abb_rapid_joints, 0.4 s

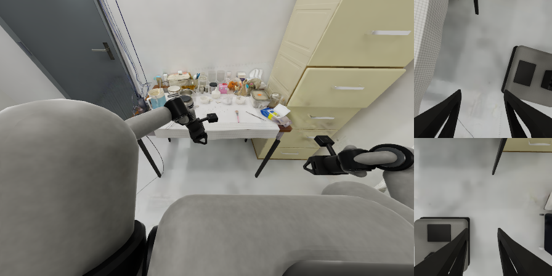R joints 37 49 62 -144 91 90 19, 333 -374 90, 43 0 -90, 1 -100 0, 39. L joints -36 48 -43 -123 10 59 -51, 486 78 99, 11 -40 -91, -96 -27 0, 58. Torso joints 542. Base. Camera 61 59 542, 69 0 -72, 1 -100 0
T_ROB_R: MoveAbsJ [37.0,49.0,62.0,-143.7,91.3,89.6,19.5], vmax, fine, tool0;
T_ROB_R: g_MoveTo 39.4;
T_ROB_L: MoveAbsJ [-36.0,48.3,-43.1,-122.6,9.7,59.3,-51.4], vmax, fine, tool0;
T_ROB_L: g_MoveTo 58.3;
Set_torso [541.8];
Set_base [0.0,0.0,0.0];

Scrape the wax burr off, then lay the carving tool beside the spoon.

T_ROB_R: g_MoveTo 39.0;
T_ROB_L: g_MoveTo 59.8;
Set_base [20.0,3.1,0.0];
